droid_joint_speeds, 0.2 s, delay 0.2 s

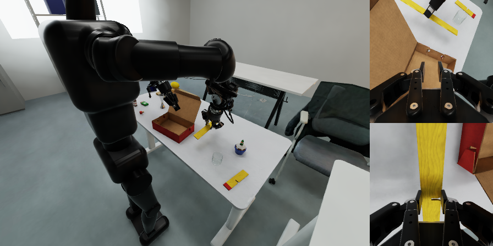R joints 79 -23 -35 60 -36 24 2, 441 -180 99, 25 33 -91, -11 94 32, 33. L joints -82 22 25 -82 -103 12 12, 355 7 165, 12 -66 -75, -85 -45 27, 28. Camera -128 -590 602, 55 60 -58, 74 -67 1

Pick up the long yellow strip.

[0.00, -0.25, 0.12, 0.40, 0.18, -0.20, 0.05, 1.00, 0.24, 0.00, -0.23, -0.22, -0.50, -0.27, -0.46, 0.67]
